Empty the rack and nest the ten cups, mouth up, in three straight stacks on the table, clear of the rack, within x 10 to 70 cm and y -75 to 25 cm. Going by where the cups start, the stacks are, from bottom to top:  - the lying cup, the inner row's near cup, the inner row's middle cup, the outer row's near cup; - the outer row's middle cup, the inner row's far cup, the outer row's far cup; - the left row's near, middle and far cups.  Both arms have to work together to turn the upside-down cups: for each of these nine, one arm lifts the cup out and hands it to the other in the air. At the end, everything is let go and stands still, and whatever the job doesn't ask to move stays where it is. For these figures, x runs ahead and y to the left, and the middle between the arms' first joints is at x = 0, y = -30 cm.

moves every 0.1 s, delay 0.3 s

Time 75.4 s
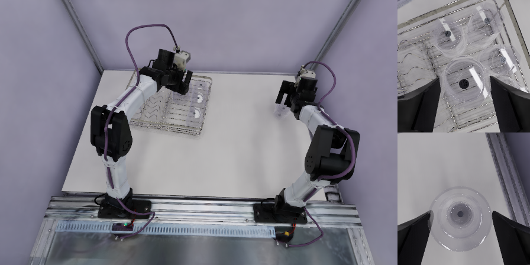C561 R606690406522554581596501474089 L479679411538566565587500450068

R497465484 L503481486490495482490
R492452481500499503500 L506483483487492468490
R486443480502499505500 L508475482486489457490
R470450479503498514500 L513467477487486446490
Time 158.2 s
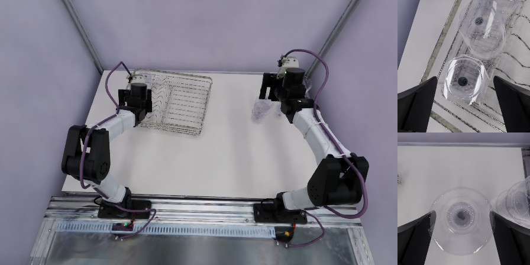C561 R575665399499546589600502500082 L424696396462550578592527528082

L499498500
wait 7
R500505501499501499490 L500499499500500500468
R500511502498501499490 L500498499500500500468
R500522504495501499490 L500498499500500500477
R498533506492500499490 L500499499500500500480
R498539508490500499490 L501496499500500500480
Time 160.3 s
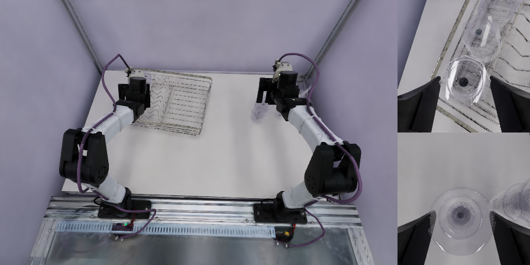C561 R575676401500554584600501499085 L425685397462549579592526528071

R499501495496500500500 L504470489493500499490
R499486489496500500500 L513479487494502491490
R499471484497500500500 L523485487495504483490
R495458480498500503500 L539487486496508469490
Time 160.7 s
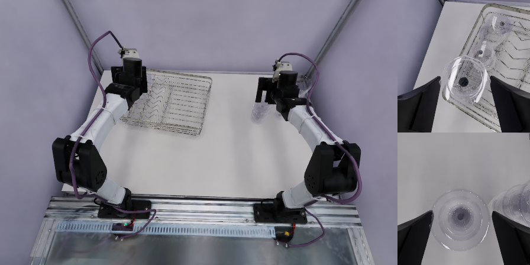C561 R575677402500553585600501499089 L426664397462545581592524530071

R490451477499500507500 L551485485498510458490
R475459474499499519500 L564484484500513447490
R461472474497498530500 L573483483501514439490
R442482470494497545500 L582487484501515433490
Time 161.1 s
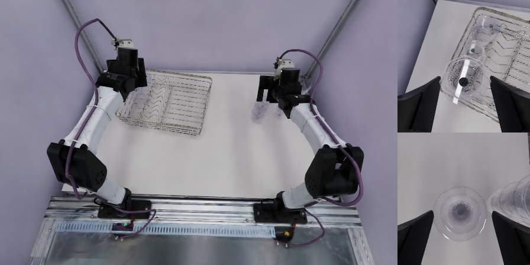C561 R575671399500555584600501499089 L431655395472552581596510527071

R429484469493496555500 L591488487502517428490
R416482466493495565500 L599496490502518427490
R410479464494495571500 L603498493503518427490
R410473467495496573500 L602493498506517431490
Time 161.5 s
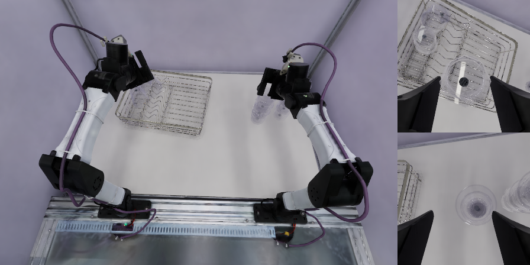C561 R569660395489550586597525497089 L449649390508554583590459518071

R412465470497496573500 L601484499509516434490
R421460475499497568500 L587474500511514442490
R431457479500498563500 L573471502511511450490
R450458486501499551500 L550476503509508463490
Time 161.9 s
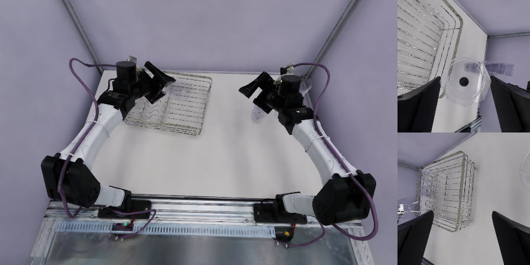C561 R546660386460538584565576497089 L475656386547540579550415514071

R466461491502500540500 L531483501507506475490
R483470497502501527500 L515486499505504485490
R492483500500501516500 L509491498504503491490
R496494501498501509500 L507501498502503495490
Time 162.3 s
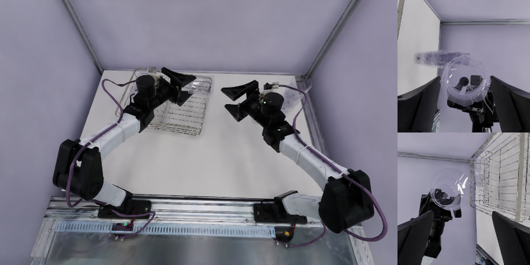C561 R525654379444512582518598498089 L495652387564512576511401507071

R496500500498500505500 L507507498500503498490
R496504499497499502500 L507510498500503499490
R495506498497499501500 L507512498499503499490
R495507498497499500500 L506512498499503500490
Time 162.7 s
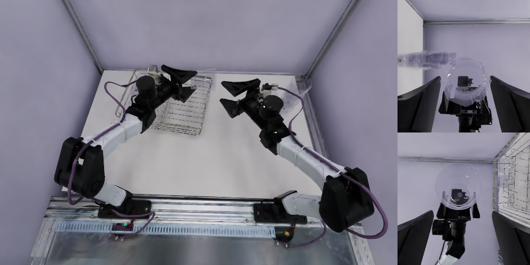C561 R523647379445499583501600502089 L497646387565502576501400502071

R496507498 L506511497498503500490
R498506500 L504505497
R501504500 L502499497
R501502501 L501498499
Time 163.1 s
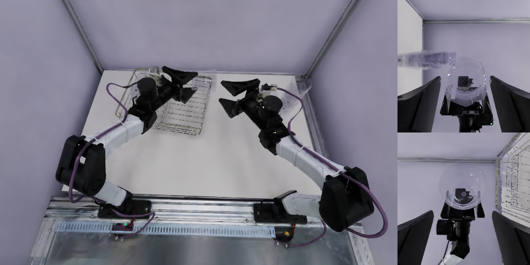C561 R522647379444499583499600501089 L498649387565502576500400503071

hold
hold
hold
hold
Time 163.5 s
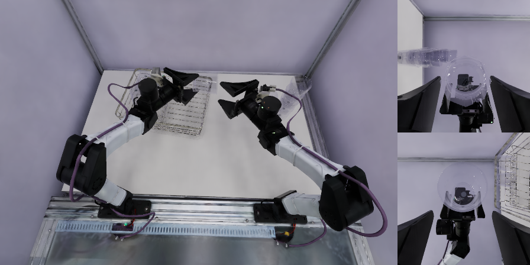C561 R522648379444500583499600500089 L498649386567502574500400503071

R500500500
hold
R494499508
R489497516
R481496527
R476488533503500501500
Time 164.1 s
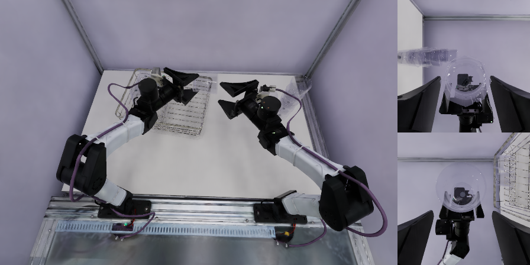C561 R522649379444501583500600499089 L499649386567502574500400503071

R477483530504500502500 L501499498
R480484526505500502500 L508499492501505501490
R487486516504500502500 L514498487502508501490
R491491507503499501500 L512497489502507500490
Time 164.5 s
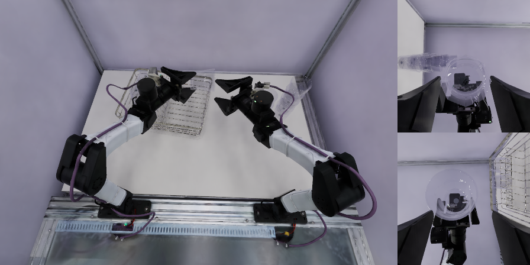C561 R518652387444504583501600495089 L495650389562503578500400504071

R495492502 L500496498
R496491501 L492496506502496500490
R496490501 L490496509502494500490
R496490501 L491496508502494500490
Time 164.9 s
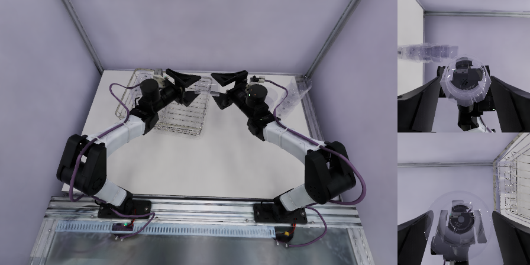C561 R515651392444503583500600497089 L501650384570504571501400505071

R496491501 L492496507502495500490
R497492501 L493498507501495500490
R499494500 L494499506500496500490
R500495500 L496500504
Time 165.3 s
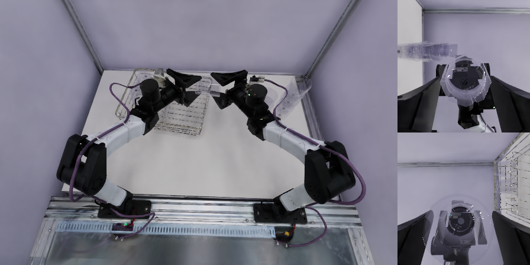C561 R514650392444502583500600497089 L501650384570503571501400503071

R501496500 L498500501
R501497500
R501497500
R501498500
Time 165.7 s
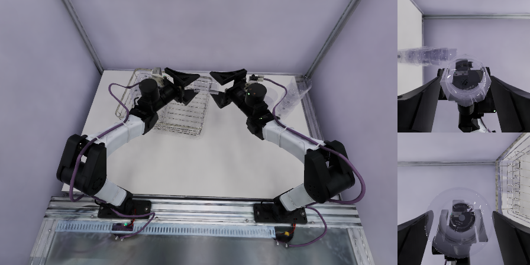C561 R513649392444501583499600498089 L499649386568502574500400502071

R501498500
R501498500
hold
hold
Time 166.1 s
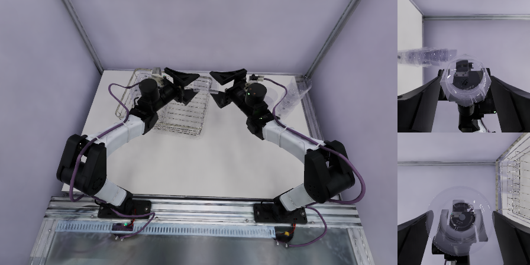C561 R513649392444501583500600499089 L499649386567502574500400502071

hold
hold
hold
hold
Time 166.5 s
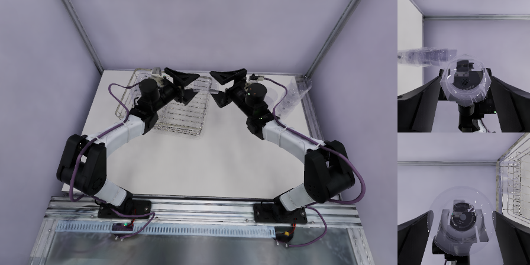C561 R513648392444500583500600499089 L499649386567502574500400503071

hold
hold
R500499499500500500479
R500499499500500500479
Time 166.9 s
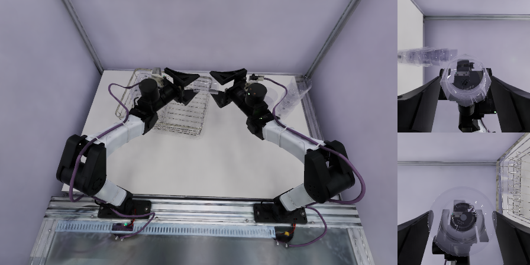C561 R513648392444500583500600499089 L499649386567503574501400503071

R500499500500500500484
R500499500500500500486
R500499500500500500486 L500501500500500500514
R500499499500500500486 L500501500500500500512
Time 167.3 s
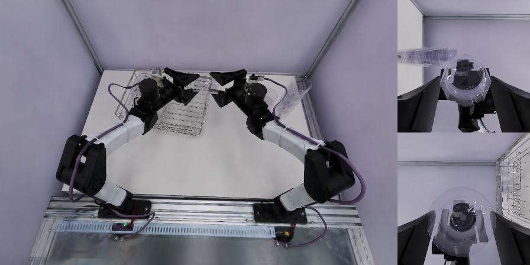C561 R513648392444500583500600499083 L499649386567502574500400503071

L500500500500500500512
hold
L501502501
R500498500 L501503501
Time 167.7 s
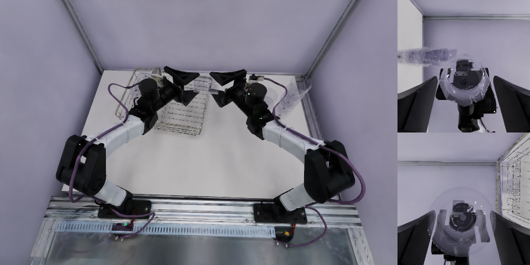C561 R513649392444501583500600499083 L499649386567502574500400503082

R501498500 L499502500
R503498500 L498502500
R509498500 L492502498
R514499500 L485502495
R523506500502499492490 L473507496498498504500
R533514501503498485490 L466513496495497508500
R539531502505496470490 L457527506490493519500
R540545501506494459490 L451541514484490528500
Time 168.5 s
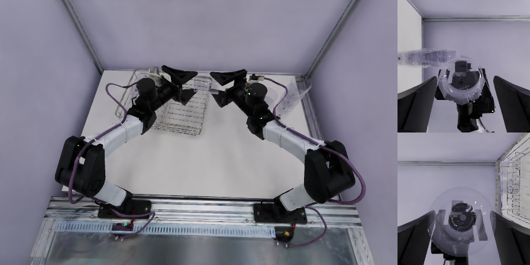C561 R514648392444501583500600499083 L496647386566501575500400501082

R538562500506491447490 L440555525478485539500
R537569499508489440490 L430559531475481546500
R534572498510487434490 L419569535471477553500
R534578499511487431490 L410585536466474558500
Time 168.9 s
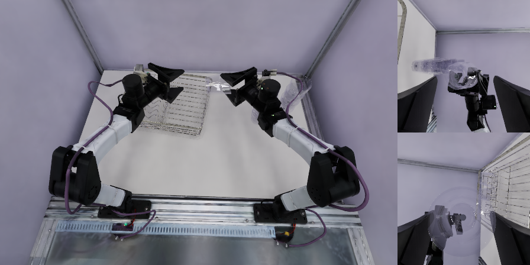C561 R527654394446511583525597504083 L482649390557512581513401506082

R531585499509488432490 L405595533462472559500
R531590501508490433490 L402593528462471559500
R527585500507492440490 L406581521465473556500
R522579496506493447490 L410568516468475552500
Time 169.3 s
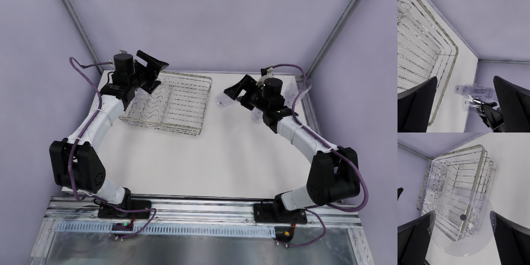C561 R536669394451534580573566516083 L461657404525542587549417526082

R519561496503495462490 L423553508473479544500
R516539500504497474490 L434542504477482537500
R512519503504499486490 L454529495483488526500
R507511502503500492490 L471519491487493517500
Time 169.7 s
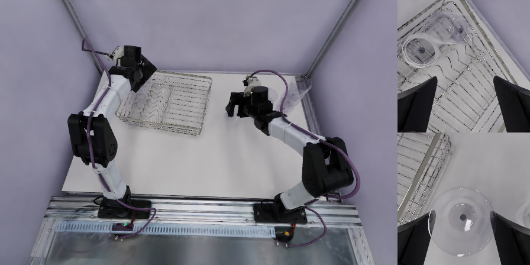C561 R540691393468552579595518526083 L438676417477563574569457558082

R505512499501500495490 L482514489490496510500
R504514497499500497490 L488512491492497507500
R503514496498500498490 L491512492493498505500
R502514496 L492512493493498504500
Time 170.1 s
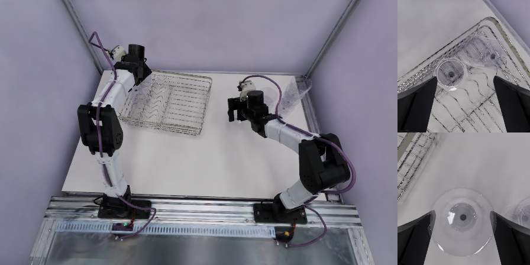C561 R543695394474554580596503528083 L427682419456563564570479569082

R502513496 L494512494494498503500
R501510498 L495511496495499502500
R501506499 L497508497497499501500
L499503498
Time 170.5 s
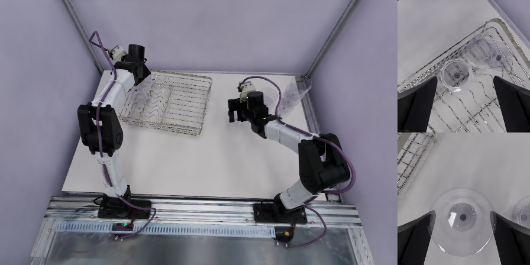C561 R543696394475554580596502529083 L425682418452563562569484570082

hold
hold
hold
hold
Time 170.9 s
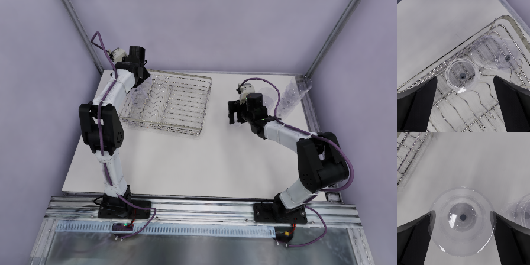C561 R544698393476555580596501528083 L423685417451564559569488571082

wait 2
R499502500 L501504501500500500500
R499504500 L502509502499500500500
R498509501 L502519502496500500500
R498513501 L501529503494500500500
R497517502 L502536503492500500500
R496517502 L502537503492500500500
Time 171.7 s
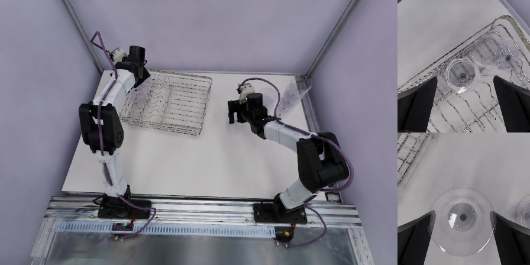C561 R544698393476555580596501529083 L423685417451564558569488571082

R496512502 L501528502494500500500
R496508502 L501520502496500500500
R497503502 L502510502
R498500502 L502505502
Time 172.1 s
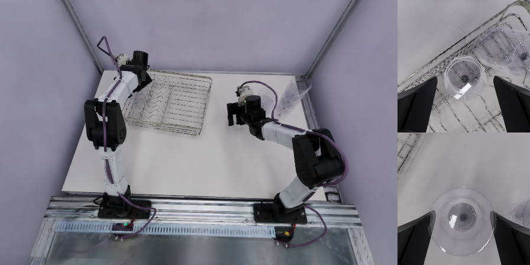C561 R543704394476556579596501528083 L423695417450568553569495572082

R498500501 L501502502
L501501502
L502501502
L502501502
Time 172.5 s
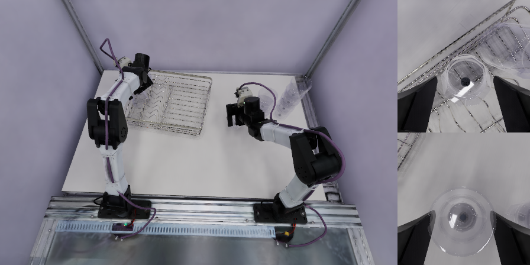C561 R543705394476555580596501529083 L423699417450570551569497572082

R499501499 L501501502
L501501502
hold
L501499501
